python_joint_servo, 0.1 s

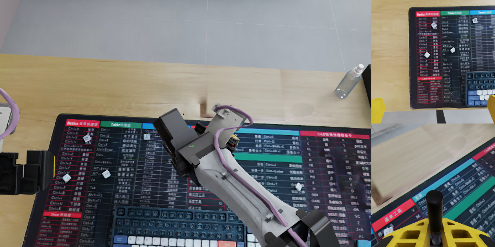R joints 37 118 91 -45 51 63, 433 -87 134, 63 -50 -59, -59 -80 5, 9. L joints 13 76 97 -84 7 11, 271 291 313, 47 -2 -88, 0 -100 2, 94. Camera 75 0 852, 47 2 -88, 6 -100 1
right.servo_j([0.642, 2.053, 1.592, -0.790, 0.896, 1.098])
right.gripper.move(0.009)
left.servo_j([0.220, 1.329, 1.699, -1.462, 0.122, 0.184])
left.gripper.move(0.094)

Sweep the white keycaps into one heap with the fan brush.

right.servo_j([0.604, 1.994, 1.508, -0.460, 0.736, 0.735])
right.gripper.move(0.000)
